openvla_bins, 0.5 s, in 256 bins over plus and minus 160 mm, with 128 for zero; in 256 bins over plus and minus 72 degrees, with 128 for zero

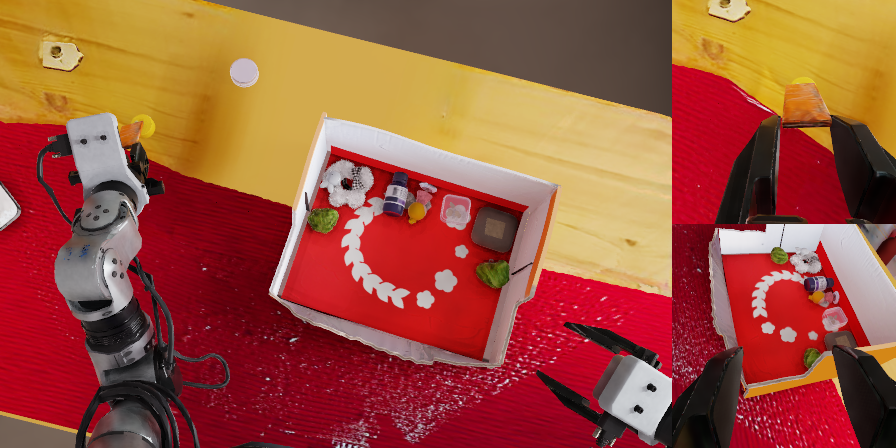R 219 126 648, -67 -38 64, 53 -85 4, 48. L -254 -88 804, -15 -59 79, 98 -18 5, 28. Camera 857, 0 -22 -98

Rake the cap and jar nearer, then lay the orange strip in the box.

128 128 128 128 128 128 151 131 146 120 128 128 128 0
